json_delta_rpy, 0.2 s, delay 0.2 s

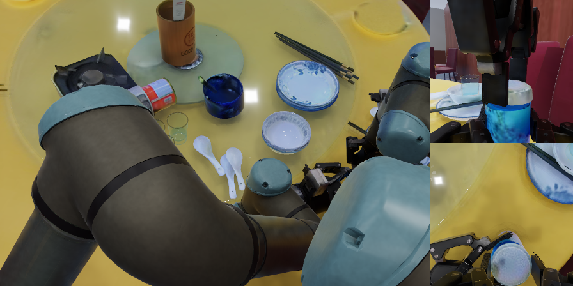R 492 -346 117, 0 0 -100, -13 -99 0, 50. L 493 -349 76, 37 -93 -9, -93 -37 0, 47. Camera -5 1 881, 60 -2 -80, -1 -100 2

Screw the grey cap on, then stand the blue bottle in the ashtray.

{"right": {"position": {"x": 0.0, "y": 0.3, "z": -0.2}, "rotation": {"roll": -0.1, "pitch": 0.3, "yaw": -13.4}, "grip": 0.11}, "left": {"position": {"x": -0.3, "y": -0.1, "z": 0.3}, "grip": 0.08}}
